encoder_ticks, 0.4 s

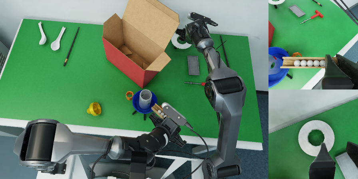R joints 15 132 -114 -19 54 43, 548 -226 87, 44 -16 -88, -36 -93 -1, 47. L joints -86 103 -68 57 36 -88, 141 -140 148, 50 -52 -69, -67 -74 7, 14. Camera -30 1 861, 38 2 -93, 7 -100 0
2214,3546,748,1837,2667,2543,47,1075,3215,1270,2700,2452,1045,14

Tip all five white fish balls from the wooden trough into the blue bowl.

2214,3546,748,1837,2667,2543,48,1128,3153,1323,2647,2334,1041,0
